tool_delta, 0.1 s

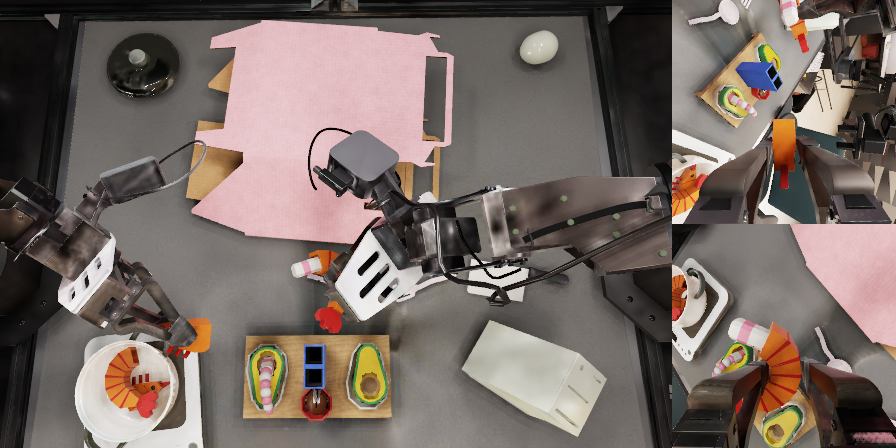R -1 524 79, -54 84 -1, 61 40 68, 24. L -154 478 15, 65 61 -46, 48 -80 -37, 19. Camera 698, -1 97 24, 100 1 0

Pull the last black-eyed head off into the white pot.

R500500500500500500476 L484492499508487516481
